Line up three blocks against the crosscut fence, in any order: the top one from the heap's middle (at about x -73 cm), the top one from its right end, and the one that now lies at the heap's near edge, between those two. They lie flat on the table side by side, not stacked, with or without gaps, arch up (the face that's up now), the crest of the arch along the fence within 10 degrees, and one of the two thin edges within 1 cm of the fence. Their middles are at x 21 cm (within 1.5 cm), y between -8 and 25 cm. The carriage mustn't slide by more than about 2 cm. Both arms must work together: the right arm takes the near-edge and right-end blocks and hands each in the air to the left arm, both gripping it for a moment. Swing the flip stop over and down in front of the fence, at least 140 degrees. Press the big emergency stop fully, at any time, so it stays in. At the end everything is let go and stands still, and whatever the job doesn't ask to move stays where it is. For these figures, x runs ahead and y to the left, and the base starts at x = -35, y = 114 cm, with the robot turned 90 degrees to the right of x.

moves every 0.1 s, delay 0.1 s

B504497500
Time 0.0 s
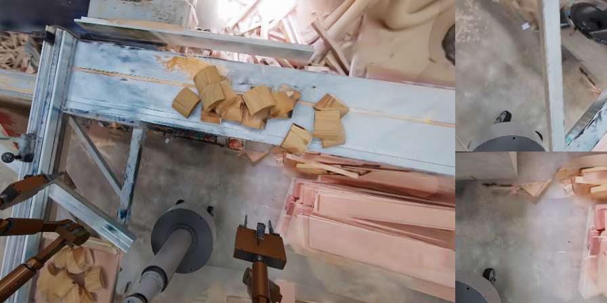C585 R513662187507593537598501480084e510669122 L287665226506595531584478549084e294671165 E500534

R504501499 L503500500 B508493500
R504501498 L503500500 B511490500
R503500499 L503501500 B514488500
R503500499 L502501500 B514487500
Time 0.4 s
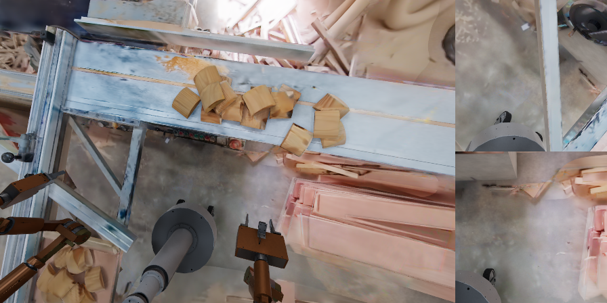C585 R515662189507593537598501480084e511669123 L289665227506595531584478549084e295671167 E500534

R503501499 B514487499
R502501499 B514487499
B514487499
B514487500
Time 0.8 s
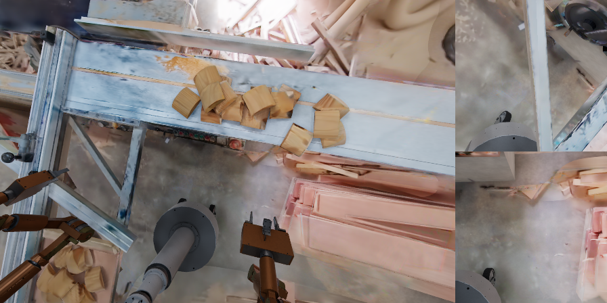C585 R519662191507593537598501480084e515670126 L293665230506595531584478549084e299671169 E500534

B515487500
B515487499
B515487499
B514487499
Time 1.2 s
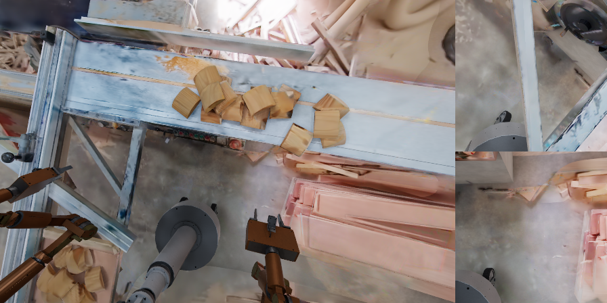C585 R523662194507593537598501480084e519670128 L297665233506595531584478549084e304671172 E500534

B514487499
B514488500
B514488500
B514488499
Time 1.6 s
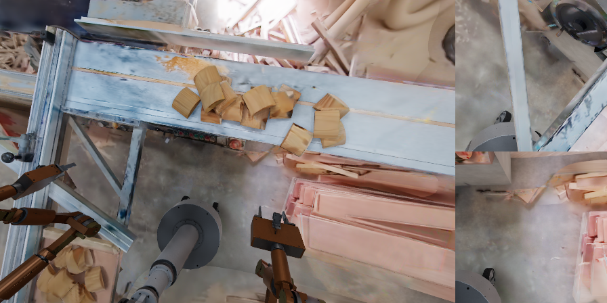C585 R527662197507593537598501480084e523670131 L302665236506595531584478549084e308671175 E500534

B514487499
B515487500
B515487500
B515487499
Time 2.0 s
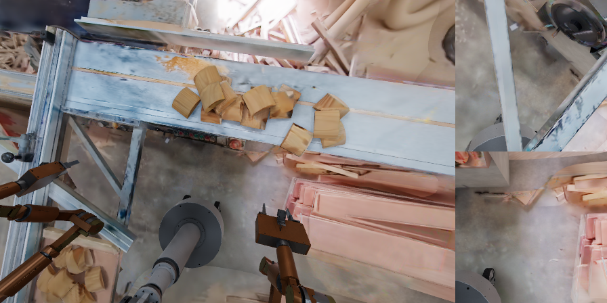C585 R531662200507593537598501480084e527670134 L306665239506595531584478549084e312671178 E500534

B514487499
B514487499
B514487500
B514487500
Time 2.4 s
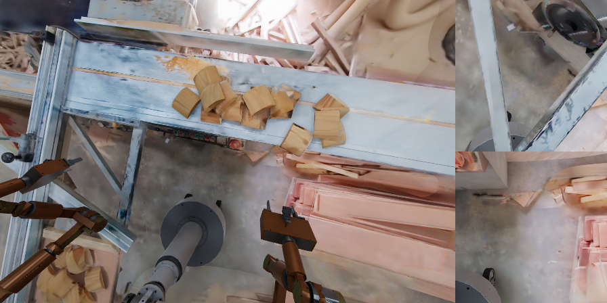C585 R535662203507593537598501480084e531670137 L310665242506595531584478549084e316671181 E500534

B515487499
B515487499
B515487499
B514487500
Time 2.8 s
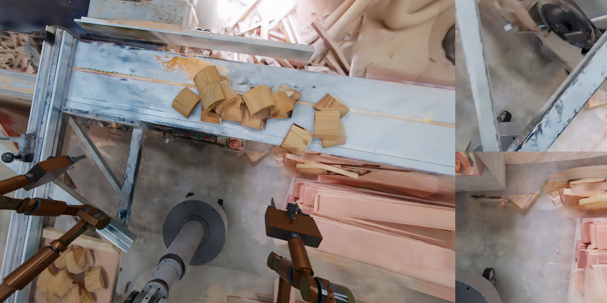C585 R540662205507593537598501480084e535670140 L314665245506595531585478549084e320671184 E500534

B514487500
B514487499
B514487499
B515487500
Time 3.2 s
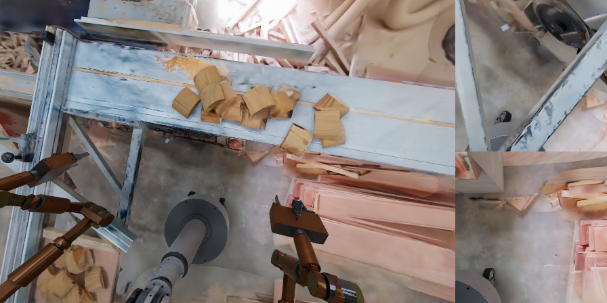C585 R544662208507593537598501480084e539670143 L318665248506595531585478549084e324671187 E500534

B515487500
B515487499
B514487499
B514488500
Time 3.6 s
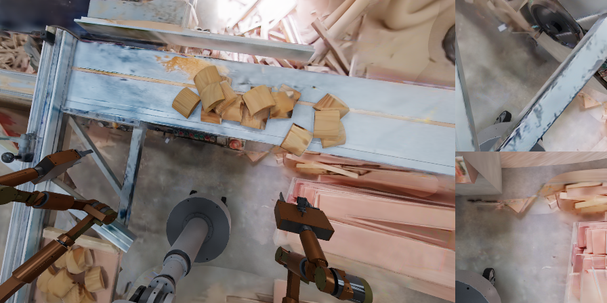C585 R548662211507593537598501480084e543670145 L322665251506595531585478549084e328671190 E500534

B514488500
B514488499
B514487499
B514487499
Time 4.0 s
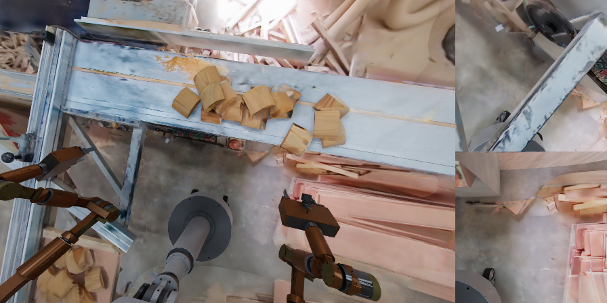C585 R552662214507593537598501480084e547670148 L326665254506595531585478549084e332671193 E500534

B515487499
B515487500
B515487500
B514487499
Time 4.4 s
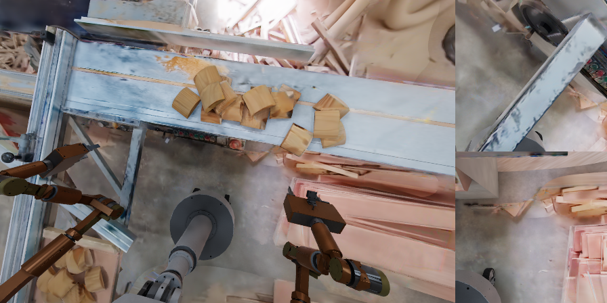C585 R556662217507593537598501480084e551670151 L330665257506595531585478549084e336671196 E500534

B514487499
B510490500
B507494500
hold
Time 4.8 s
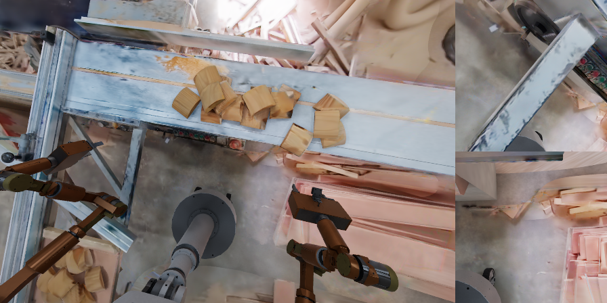C585 R560662219507593537598501480084e555670153 L334665259506595531585478549084e340671199 E500534

hold
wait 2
R498502503e499500500
R493507509500502499500e497502499
R485515517501504499500e494503497
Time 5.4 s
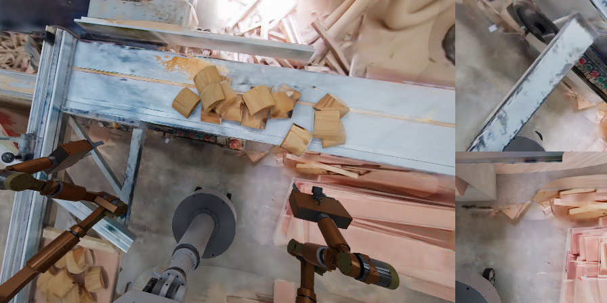C585 R560663221508593537598500479084e555670154 L335665260506595531585478549084e340671199 E500534

R476524524501505498500e492505495
R468532528502506497500e490506494
R460540530503506497500e488508492
R453547530505505496500e487508491
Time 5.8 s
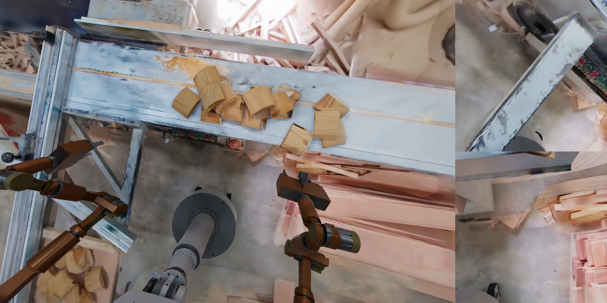C585 R551674234515591538595497470084e552672152 L335665260506595531585478549084e340671199 E500534

R447553527507504495500e487508490
R442557521508503496500e486508490
R439560516509501497500e486508490
R437562510510498497500e487507490
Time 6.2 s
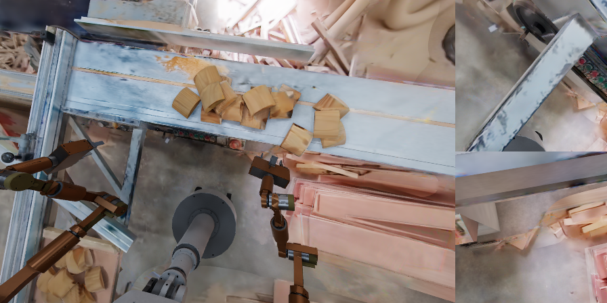C585 R530697249524585546593494463084e545675149 L335665260506595531585478548084e340671199 E500534

R437561502511496498500e489507490
R438559494511494500500e490506490
R443555489510492501500e491505491
R449550485509491501500e493504492
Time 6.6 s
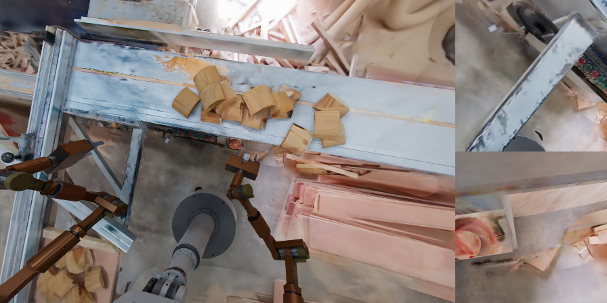C585 R504724254525576561594495467084e540678146 L335665260506595531585478548084e340671199 E500534

R457543483507491502500e494504494
R465535483505492502500e495503495
R475526485503493502500e497502496
R486515491501496501500e499501497
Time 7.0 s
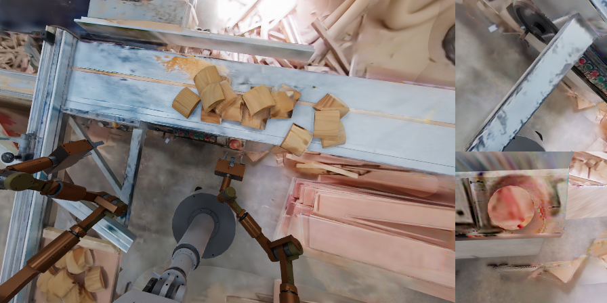C585 R485741251516569570598499479084e537679144 L335665260506595531585478548084e340671199 E500534

R495505497e499500499
hold
hold
hold
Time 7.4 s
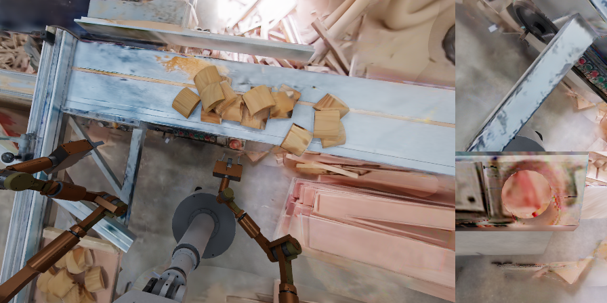C585 R483744250514569571598500481084e536680144 L335665260506595531585478548084e340671199 E500534

hold
R500504504500500500493
R499508509500500500493
R499508510501500500487
R499508510501500500487
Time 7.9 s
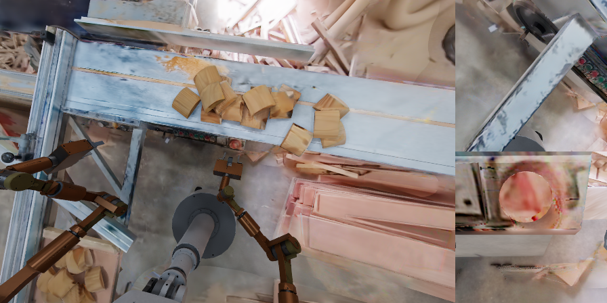C585 R483746252514569571598500481075e535679146 L335665260506595531585478548084e340671199 E500534

R499509511500500500487
R499508511500500500487
R499508510500500500487
R499509510500500500487
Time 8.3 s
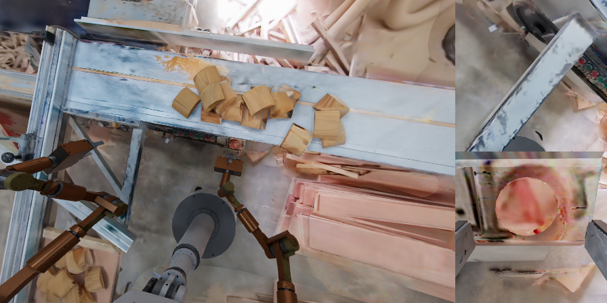C585 R484749257514568572598499481055e533678149 L335665260506595531585478548084e340671199 E500534

R499508510500500501487
R499508510500500501487
R500509510500500500487
R500509510500500500487
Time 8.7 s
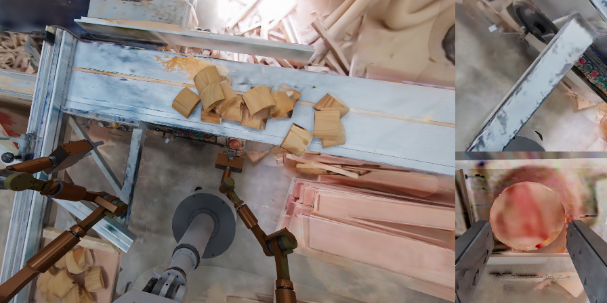C585 R485753262514568572598500481035e531677152 L335665260506595531585478548084e341671199 E500534

R499505506500500500487
R499503505500500500487
R500506506500500500487
R500505505500500500490
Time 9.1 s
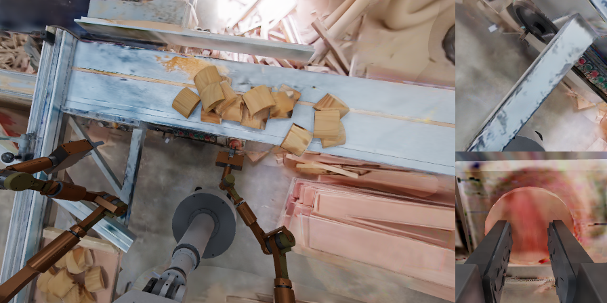C585 R485755265514568572598500481015e529676154 L335665260506595531585478548084e341671199 E500534

R500504504500500500493
R499503504500500500495
R499503503
R499503503
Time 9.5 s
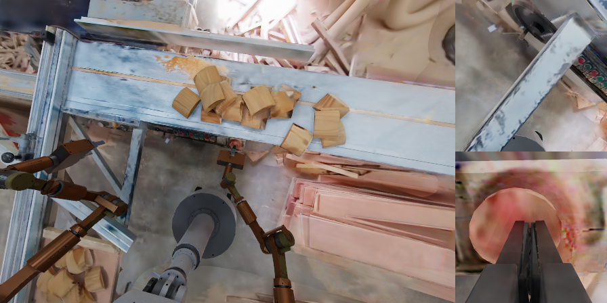C585 R487757266515568572598500480000e528675155 L336665260507595531585478548084e341671200 E500534

R498502503
R498502501
R497502501
R497498496500499500510
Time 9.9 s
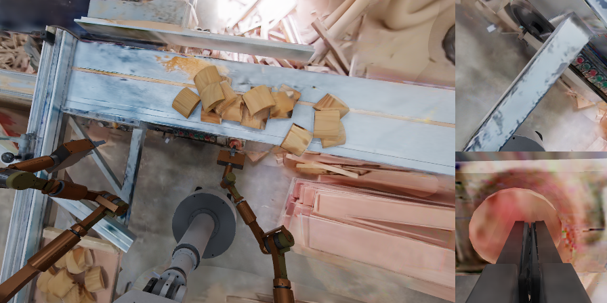C585 R487757266515568572598500479000e528675155 L337665261507595531585478548084e342671200 E500534

R498494492500499500510
R499492490
R499491489
R500492489
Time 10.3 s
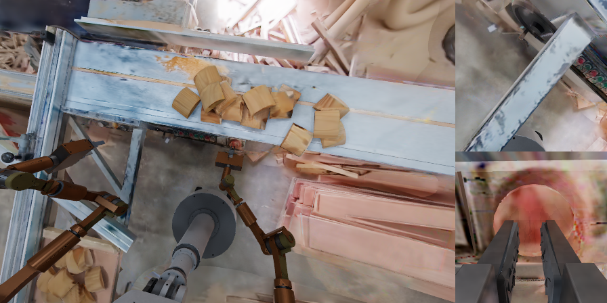C585 R484754263513568572598501481010e529676153 L336665260507595531585478548084e341671200 E500534

R499492489
R500495493
R500495494500500500540
R500491492500500500540
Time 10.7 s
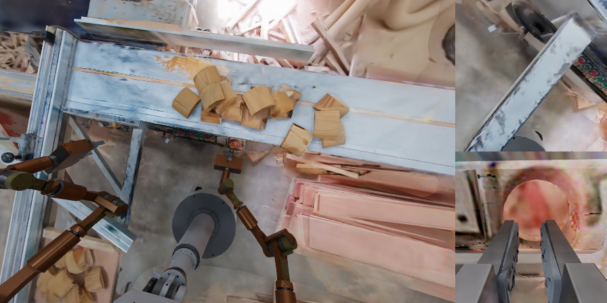C585 R483751259513568572598501481021e532677150 L336665260507595531585478548084e341671200 E500534

R500490491499500500519
R499490491
R500490491
R500490491
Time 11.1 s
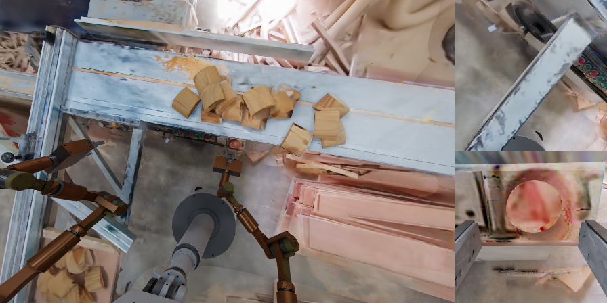C585 R482746256513568572598501481050e533678148 L335665260507595531585478548084e341671199 E500534

R500494494
R500493496500500500534
R500489495500500500534
R500488495500500500514
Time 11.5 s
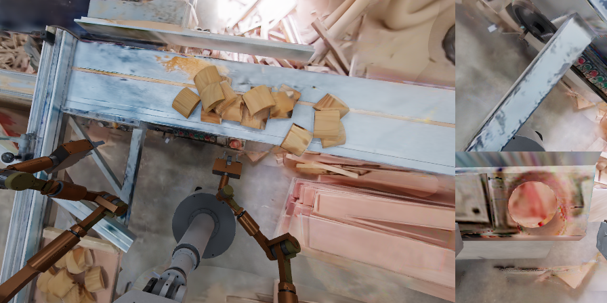C585 R482742253513568572598501481077e535679146 L335665260507595531585478548084e341671199 E500534

R500488495
R499488495
R500488495
R500488495
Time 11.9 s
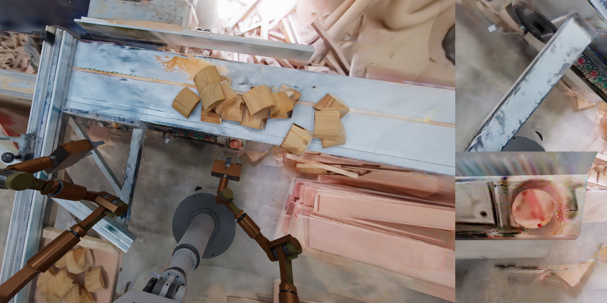C585 R481737251513568572598501481084e536679145 L335665260507595531585478548084e341671199 E500534

R500492496
R500497498
hold
hold
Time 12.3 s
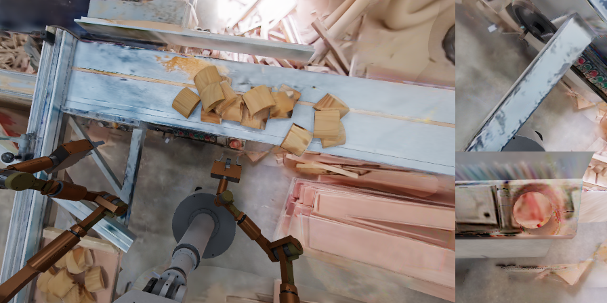C585 R481734250513568572598501481084e537679145 L335665260507595531585478548084e341671199 E500534

hold
R499500500501499499500e500500500
R497496501502497497500e499500500
R495490501503494494500e498500501
R493485502504492491500e497500501
R492481503505490489500e496500501
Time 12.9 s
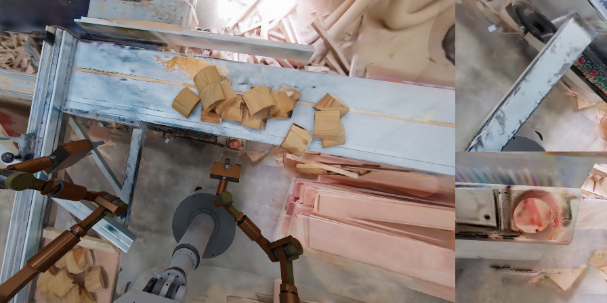C585 R481731251514566574599494487084e537679145 L335665260507595531585478548084e341671199 E500534

R492477504507489486500e496500502
R489472503508488484500e494500502
R488468503509487482500e494500502
R487466502509487481500e493499502
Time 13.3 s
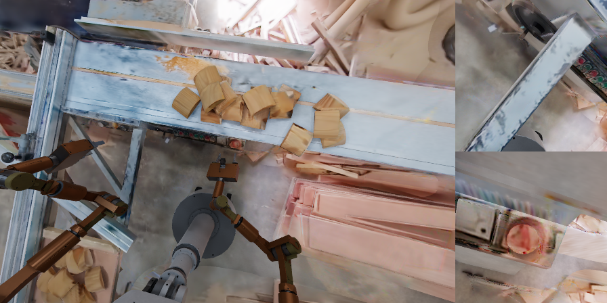C585 R478721253516558580595470503084e535679146 L335665260507595531585478548084e341671199 E500534

R487463501510487480500e493499502
R487461501511487479500e493499502
R487459500511488478500e492499502
R488458498511490477500e491499503
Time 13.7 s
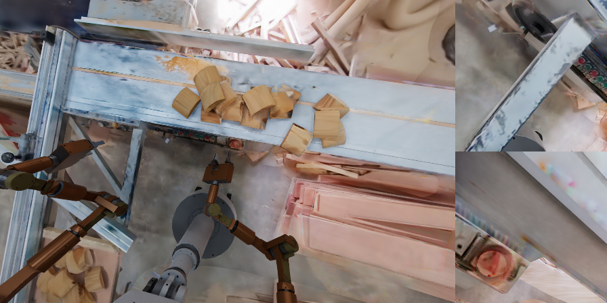C585 R473704254517545588577438517084e533679147 L335665260507595531585478548084e341671199 E500534

R489458496511491478500e492499503
R490459496510492479500e493499502
R492460495510493479500e493499502
R493461493510494480500e493499502
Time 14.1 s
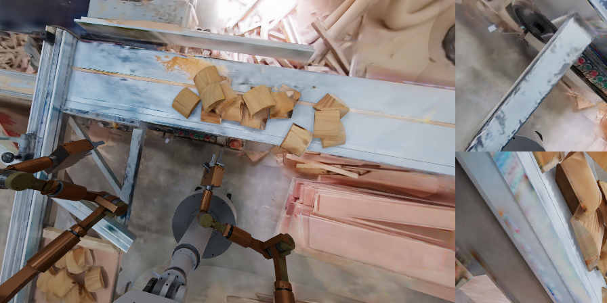C585 R469686254518530594546413519084e530678148 L335665260507595531585478548084e341671199 E500534

R494463493509496482500e493499502
R495467493508497484500e493499502
R496471493507498486500e494499501
R497475494506499488500e495499501
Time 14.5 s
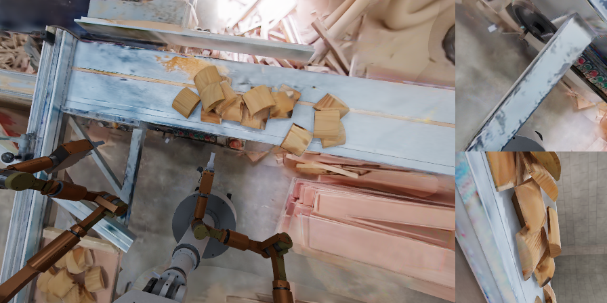C585 R466671251520518596518403514084e528678149 L335665260507595531585478548084e341671199 E500534

R497479495505499490500e496499501
R498485496504499493500e498500501
R499492497502500496500e499500500
R499497499e499500500
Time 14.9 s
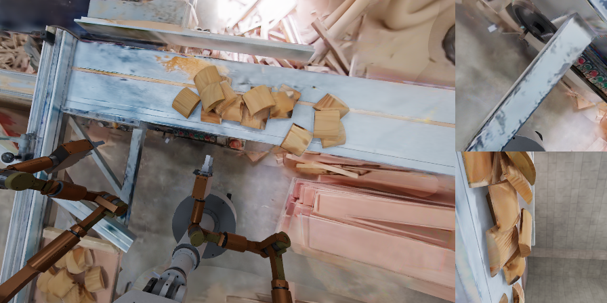C585 R465663250521511597504401511084e526678150 L335665260507595531585478548084e341671199 E500534

hold
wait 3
B505496500
B509493500
B512490500
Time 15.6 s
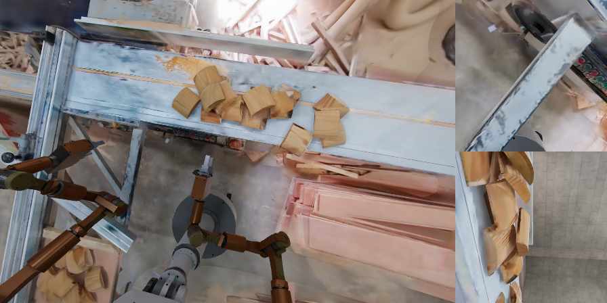C585 R465663250521511597503401510084e526678151 L336665260507595531585478548084e341671200 E500534

B514488500
B515487500
B515487500
B515487499
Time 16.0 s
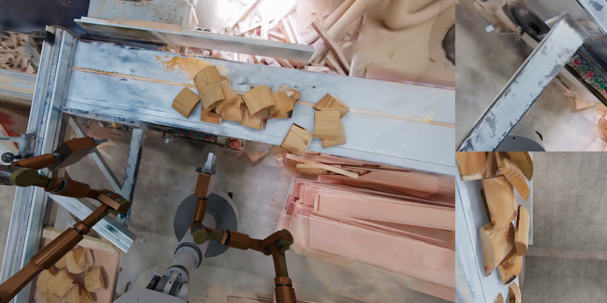C585 R468663252521511597503401510084e529678153 L339665263506595531585478548084e345671202 E500534

B515488499
B515488500
B514488500
B514488500
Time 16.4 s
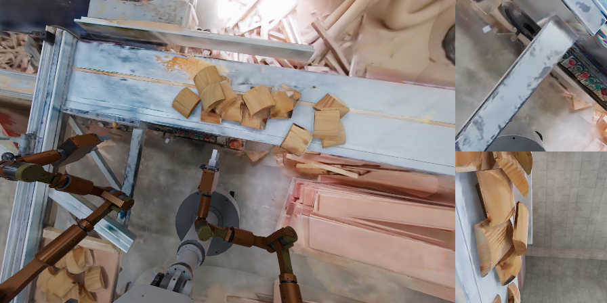C585 R472663255521511597503401510084e533678156 L343665266506595531585478548084e349671205 E500534

B514487500
B515487499
B515487499
B515487500
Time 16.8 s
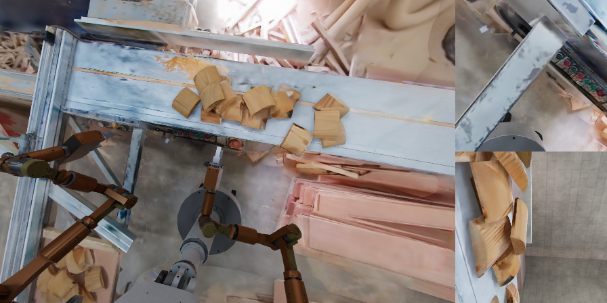C585 R476663258521511597503401510084e537678159 L347665269506595531585478548084e353671208 E500534

B515488500
B515488500
B515488500
B515488499
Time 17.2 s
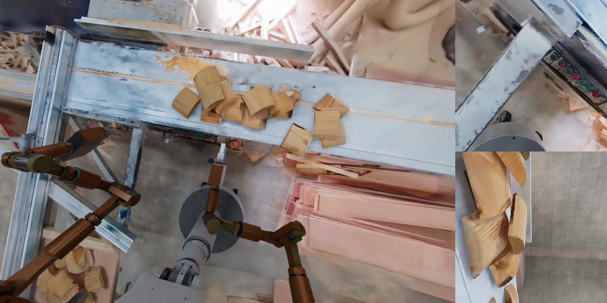C585 R480663261521511597503401510084e541678162 L351665272506595531585478548084e357671211 E500534

B514487499
B514487500
B514487500
B515487499
